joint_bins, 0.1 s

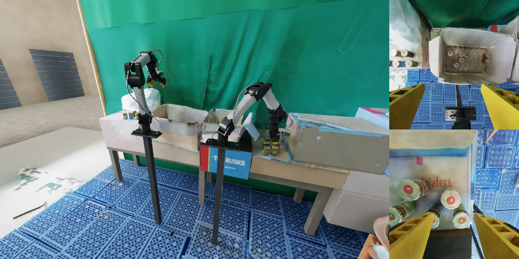R joints -46 136 92 -39 10 46, 298 -617 270, -4 -19 -98, -100 5 3, 69. L joints 12 76 98 -83 6 12, 275 314 641, 48 -1 -88, -2 -100 0, 94. Camera -818 -370 767, 88 30 -38, 32 -95 0

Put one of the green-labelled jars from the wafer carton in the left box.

128 129 128 129 128 128 184 128 128 128 128 128 128 255
